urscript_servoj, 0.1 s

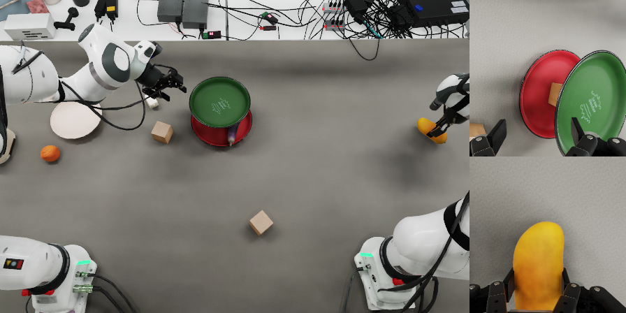R joints -18 25 -16 -124 14 148 -88, 475 -830 51, 1 2 -100, 71 -70 0, 56. L joints -6 23 -19 -113 -41 142 6, 570 173 172, 1 -56 -83, 4 -83 56, 79. Camera -55 -1 1053, 39 -3 -92, -3 -100 2
servoj([-0.3115, 0.4358, -0.2711, -2.1672, 0.2459, 2.5745, -1.5342]) # right
rq_move(95) # right
servoj([-0.1078, 0.3996, -0.3286, -1.9735, -0.7139, 2.4805, 0.1085]) # left
rq_move(28) # left

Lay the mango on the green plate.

servoj([-0.1468, 0.2343, -0.3096, -2.3246, 0.1243, 2.5445, -1.2486]) # right
rq_move(210) # right
servoj([-0.2680, 0.2200, -0.2283, -2.2125, -0.5586, 2.6909, -0.3811]) # left
rq_move(1) # left
